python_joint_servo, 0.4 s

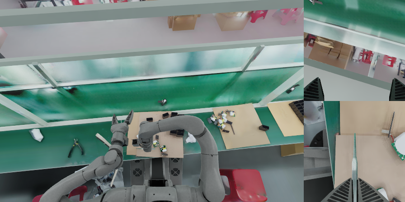R joints 24 -2 -109 -103 122 -68 -16, 306 76 86, 0 -1 -100, 100 -1 0, 7. L joints 137 79 -61 -164 59 -1 -70, 475 230 371, 94 0 -35, -10 95 -28, 119. Camera 39 36 1324, 49 0 -87, 0 -100 0
right.servo_j([0.413, -0.037, -1.897, -1.800, 2.127, -1.193, -0.288])
right.gripper.move(0.007)
left.servo_j([2.385, 1.371, -1.062, -2.857, 1.028, -0.019, -1.219])
left.gripper.move(0.119)

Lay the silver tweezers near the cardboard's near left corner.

right.servo_j([0.318, 0.047, -1.983, -1.744, 2.033, -1.104, -0.271])
right.gripper.move(0.000)
